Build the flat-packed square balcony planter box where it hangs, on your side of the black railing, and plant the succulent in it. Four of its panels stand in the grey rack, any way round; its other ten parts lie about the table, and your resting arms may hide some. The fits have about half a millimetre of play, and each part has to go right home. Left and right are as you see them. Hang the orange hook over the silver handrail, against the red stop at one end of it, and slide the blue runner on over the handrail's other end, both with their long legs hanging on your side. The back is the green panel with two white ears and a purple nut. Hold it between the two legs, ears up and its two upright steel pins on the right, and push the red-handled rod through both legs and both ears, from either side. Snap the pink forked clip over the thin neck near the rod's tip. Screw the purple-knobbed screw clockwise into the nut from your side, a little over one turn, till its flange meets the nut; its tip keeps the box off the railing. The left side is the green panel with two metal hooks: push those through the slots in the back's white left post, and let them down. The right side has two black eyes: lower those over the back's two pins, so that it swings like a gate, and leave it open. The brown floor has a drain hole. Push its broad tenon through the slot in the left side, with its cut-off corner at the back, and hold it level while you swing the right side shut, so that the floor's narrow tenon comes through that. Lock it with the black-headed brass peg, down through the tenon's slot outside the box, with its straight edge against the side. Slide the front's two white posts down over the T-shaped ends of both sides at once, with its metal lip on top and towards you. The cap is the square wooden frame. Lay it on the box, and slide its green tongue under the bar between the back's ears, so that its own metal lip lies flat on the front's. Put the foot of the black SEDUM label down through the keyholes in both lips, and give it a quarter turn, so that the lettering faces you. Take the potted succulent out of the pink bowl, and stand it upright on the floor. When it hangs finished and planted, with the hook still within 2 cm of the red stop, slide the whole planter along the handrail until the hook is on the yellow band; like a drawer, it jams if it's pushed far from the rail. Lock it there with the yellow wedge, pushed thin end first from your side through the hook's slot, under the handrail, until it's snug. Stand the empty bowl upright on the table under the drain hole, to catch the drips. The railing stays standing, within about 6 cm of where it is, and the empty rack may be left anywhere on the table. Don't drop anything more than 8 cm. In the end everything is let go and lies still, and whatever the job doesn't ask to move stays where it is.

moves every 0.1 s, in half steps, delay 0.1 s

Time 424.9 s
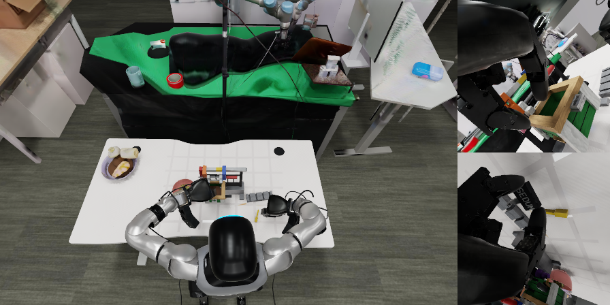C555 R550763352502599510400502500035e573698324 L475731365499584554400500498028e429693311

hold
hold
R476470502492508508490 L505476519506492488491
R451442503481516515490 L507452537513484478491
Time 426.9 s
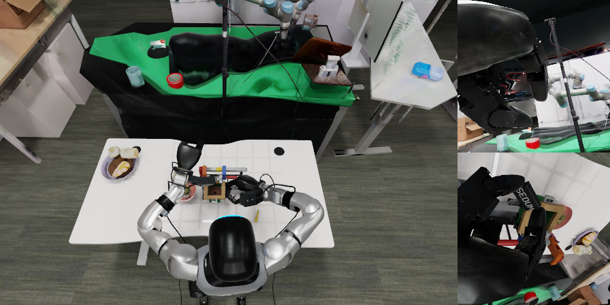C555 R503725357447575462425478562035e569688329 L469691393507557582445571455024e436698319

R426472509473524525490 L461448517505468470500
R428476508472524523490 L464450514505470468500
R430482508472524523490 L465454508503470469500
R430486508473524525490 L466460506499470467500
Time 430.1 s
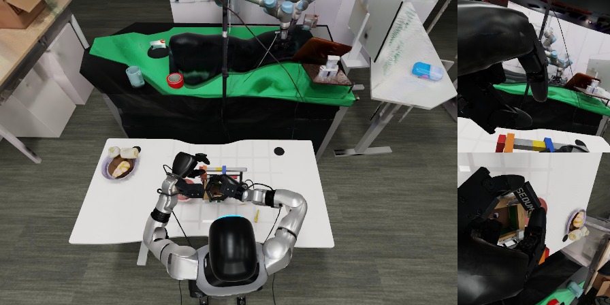C555 R484721360423550461447483583034e558694336 L477696372557575533449564442024e436712313

L506544466503524520500
L505542468500522518500
L503542469498520517500
L501546467496520517500
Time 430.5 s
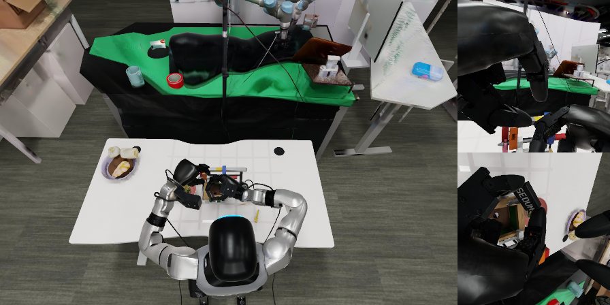C555 R484721360423550461447483583035e558694336 L477704366551582526434556450024e433712308

L503530477496516511500
L502526481496512511500
L502524481496512509500
L502526481496512509500
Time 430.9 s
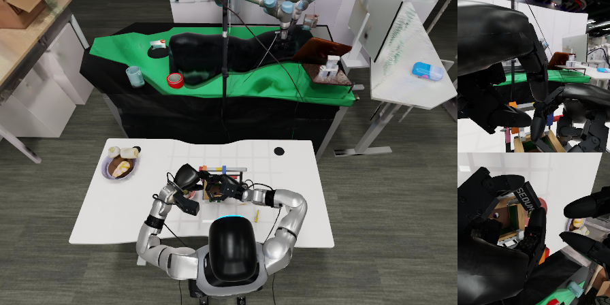C555 R484721360423550461447483583035e558694336 L476710362546586520426550455024e432712305

L502522483498510509500
L501520485497508507500
L501520485497508507500
L503518485500508508500
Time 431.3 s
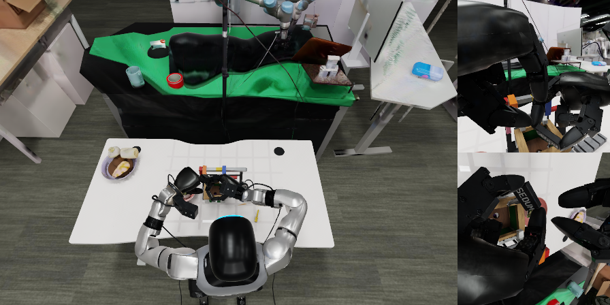C555 R484721360423550461447483583035e558694336 L476712360544588517423547457024e431712304

L501518487498508509500
L502514489499506506500
L504510491499506502500
L503508495
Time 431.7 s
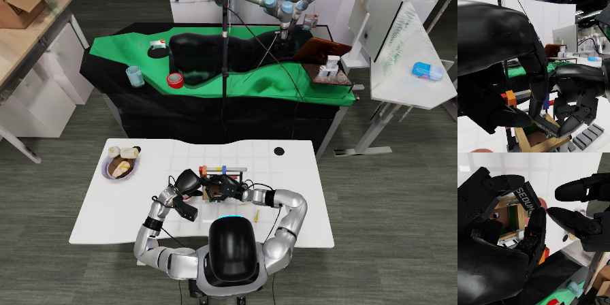C555 R484721360423550461447483583035e558694336 L476715358542590516420544460024e431712303

L503504497
L503504497
L503504497
L503504497
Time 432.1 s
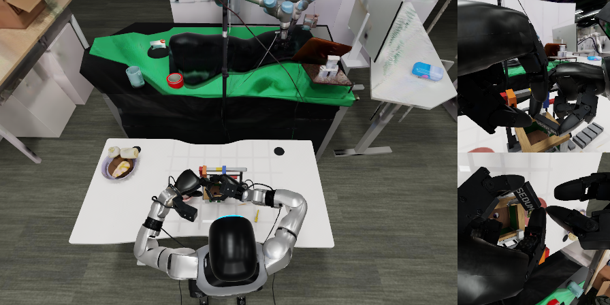C555 R484721360423550461447483583035e558694336 L476715358542590515420544460024e431712303

L503502497
hold
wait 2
L508510500
L513522501502498500500
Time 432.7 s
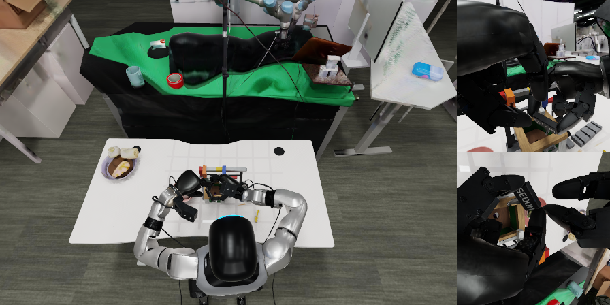C555 R484721360423550461447483583035e558694336 L476715358542590514419544460024e431713303

L515530503
L513528503
L509518502
L507518503
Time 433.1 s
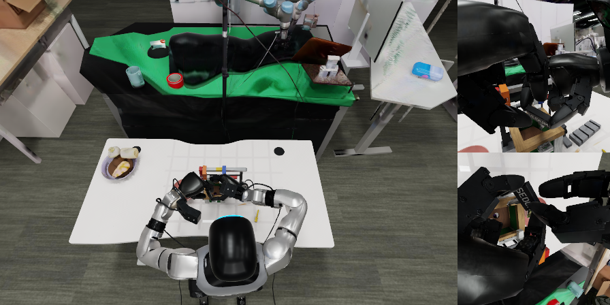C555 R484721360423550461447483583035e558694336 L479720358542589515419545461024e432715303

L507518503
L505518503
L505518503
L505518503
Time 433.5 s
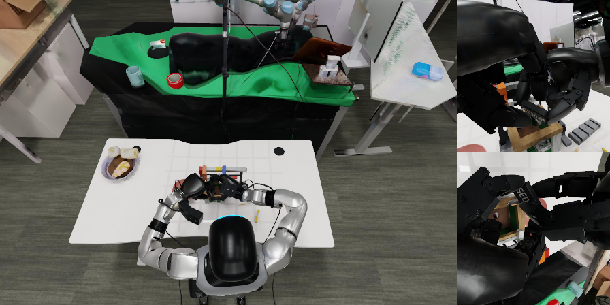C555 R484721360423550461447483583035e558694336 L480722358542590516419544461024e433716303

L505516503
L502512501
L500506502
hold
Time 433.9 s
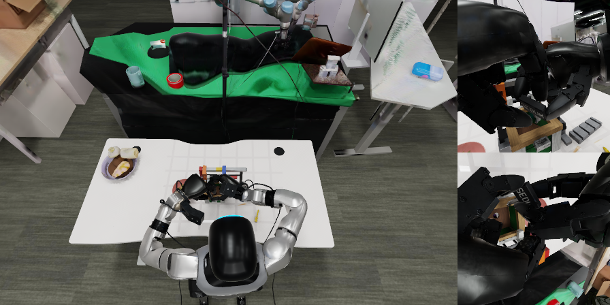C555 R484721360423550461447483583035e558694336 L481724359542590516420544460024e434717303

hold
hold
L502502500500500502478
L500502500500500502478
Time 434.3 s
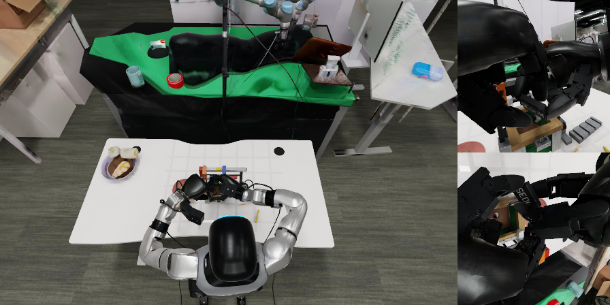C555 R484721360423550461447483583035e558694336 L481724359541590516420544460019e434717303

L500500500500500500488
hold
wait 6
R500500500500500500521
R500500500500500500521
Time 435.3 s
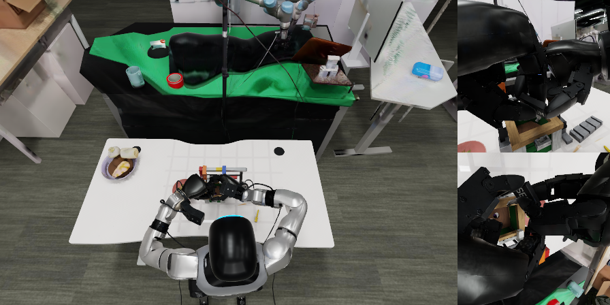C555 R484721360423550461447483583035e558694336 L481725359541590516419544460007e434717303

R500500500500500500517
R500500500500500500511
R500500500500500500509
R500500500500500500507
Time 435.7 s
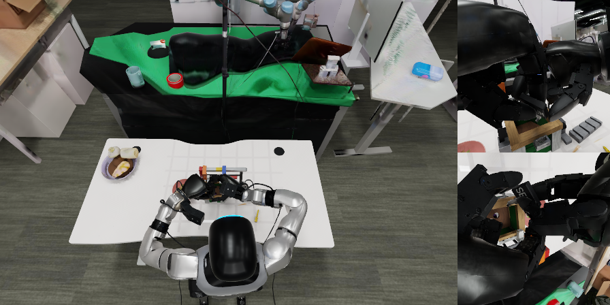C555 R484721360423550461447483583043e558694336 L481724359542590515420544460007e434717303

R500500500500500500506
R500500500500500500506
R500500500500500500505
R512494506500500500505
R523488511500500500505
R518488508500500500505
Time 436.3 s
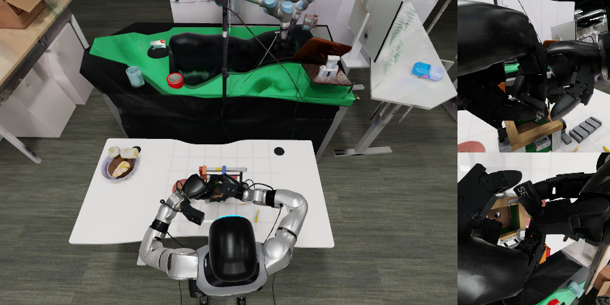C555 R485721361423551461447484583044e559694336 L481724359542590515420544460007e434717303

R514486507500498500505
R514486507500498500505
R516484509502500501505
R514486509502502501505
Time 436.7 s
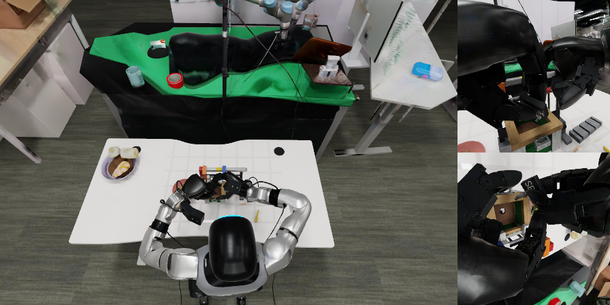C555 R489719362424551460446484583044e561692335 L481724359541590515420544460007e434717303

R512486509502500501505
R512486506500498502505
R512486507500500502505
R510488508500502502505
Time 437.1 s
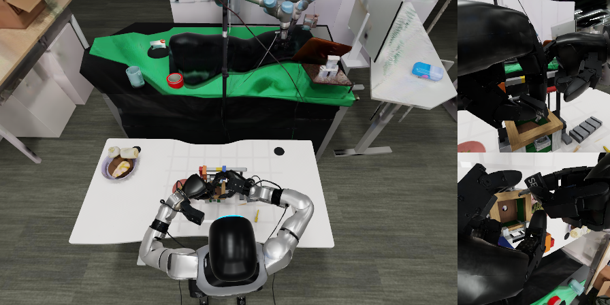C555 R491717363424551460446484583044e563691334 L481724359541590516420544460007e434717303

R505492505500500502505
R501494504500500502505
R501494504502500500505
R501496504502502500505
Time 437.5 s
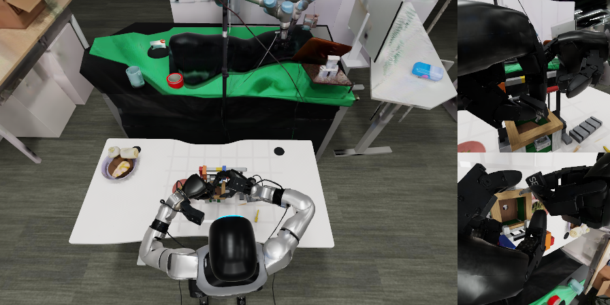C555 R492717363424550459446484582045e564691333 L481724359541590516420544460007e434717303

R501496504502502500505
R501498504500502500505
R501498504500500500505
R500498502500500500505
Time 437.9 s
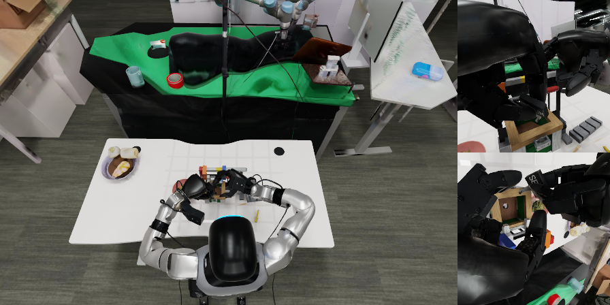C555 R492716363424551460446483583045e564691333 L481724359541590516420544460007e434717303

R500500500500500500505
R500500498500500500505
R500500500500500500505
R517522492500508510505 L502494501496508509497
R535544482500514518505 L505486503490518519497
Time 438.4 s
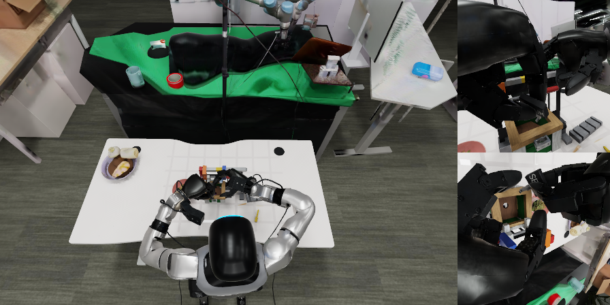C555 R493717364423550461447483583045e564692333 L481724359541590515419543460007e434717303

R532542478502510518505 L504488501490518517497
R529542473505508519505 L504500499486518518497
R534548471505512521505 L504504499484522520497
R529542475504510518505 L504502501488518517497
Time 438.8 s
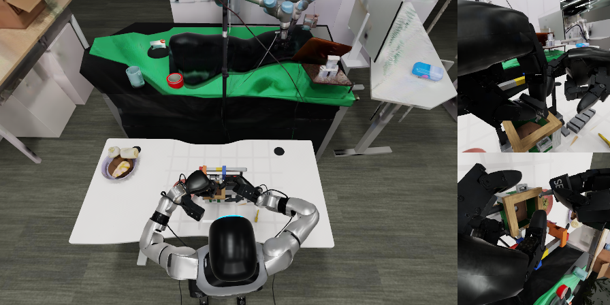C555 R499725361414540469458479588045e569698328 L482722360532595507411532468007e435713309

R531540474506510517505 L504510499486518518497
R535546473505512519505 L504514499484520520497
R529542473502508518505 L502510501487518515497
R523534476504506516505 L502518500487516515497
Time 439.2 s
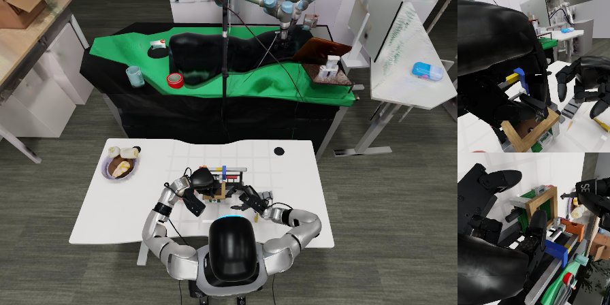C555 R506733357407530478470473591045e571706323 L483722361520598497404519478007e437709316

R521532477501506514505 L502520500489514515497
R521534477501506514505 L502516501491514514497
R516526480501504512505 L500514502493512512497
R510518481500502508505 L500508502494508508497
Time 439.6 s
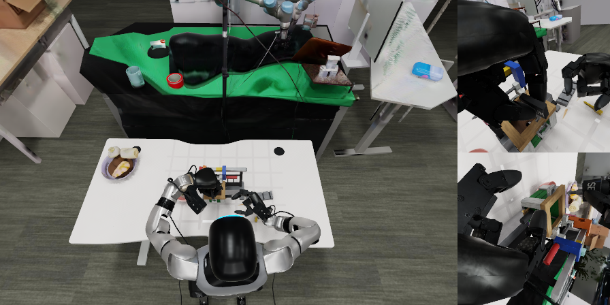C555 R511739355403521485479469593045e572712319 L484726361510599490401509487007e440707320

R505510485499500504505 L502510501494508508497
R499506486498498500505 L502512501494508508497
R497508486 L502514501494510508497
R496508484 L500516502494510510497
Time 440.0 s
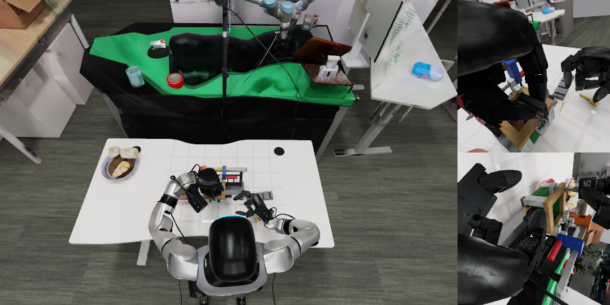C555 R512739355403520487481468593045e571713318 L484728361505599486400504491007e442706322

R496508484 L501516504494510510497
R497508486 L501514504496508509497
R498506490 L499510502497506507497
R499504494
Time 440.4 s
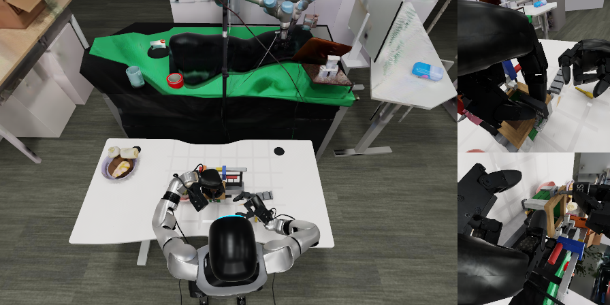C555 R512740353403520486480469593045e571713318 L485731361501599483400500496007e445705324

hold
L500496502
L502496501
hold
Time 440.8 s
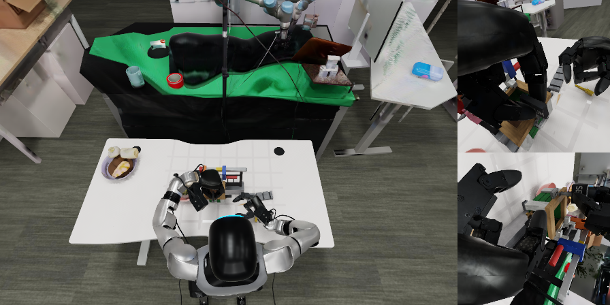C555 R511740353403520485479469593045e571714318 L485731361499598483400499497007e445705325

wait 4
L500502500
L502504501498500500497
L500506502
L499508502
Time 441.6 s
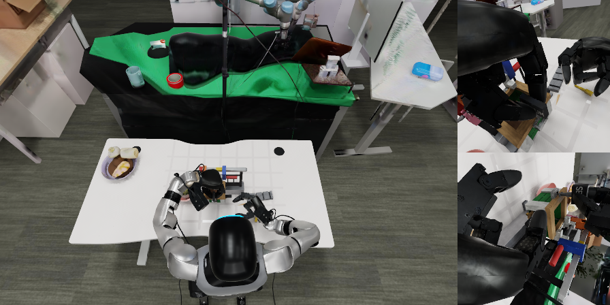C555 R511740353403520485479469593045e571714318 L485731361499598482400499498007e445705325

L498508500
L498508500
L498508500
L498508499
